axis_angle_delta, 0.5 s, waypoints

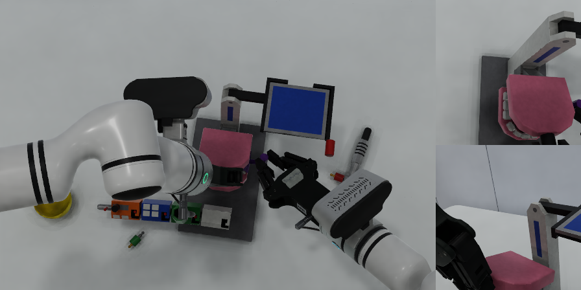R 392 -50 98, 66 61 -43, 63 -77 -13, 11. L 355 19 128, 21 -25 -95, -3 -97 25, 15. Camera 91 13 1029, 33 1 -94, 3 -100 0

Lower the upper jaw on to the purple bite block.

right rotation: 0.28 -0.29 -0.91 0.1; gripper: 0.0
left position: 0.0 0.0 0.0; rotation: -0.52 -0.75 -0.40 0.4; gripper: 3.0
